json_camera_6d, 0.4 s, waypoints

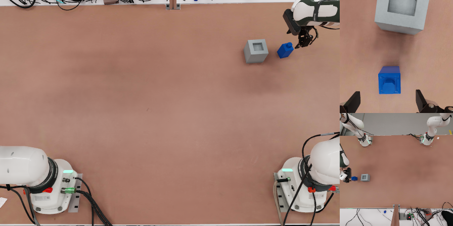R 606 -357 1122, 1 36 93, -24 -91 35, 90. Camera 1042, -2 -36 -93
{"arm": {"position": [0.606, -0.357, 1.122], "rotation": [-0.972, 0.225, -0.073, -0.236, -0.906, 0.351], "gripper": 0.090}}

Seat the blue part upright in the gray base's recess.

{"arm": {"position": [0.606, -0.351, 1.139], "rotation": [-0.972, 0.223, -0.070, -0.233, -0.908, 0.349], "gripper": 0.089}}
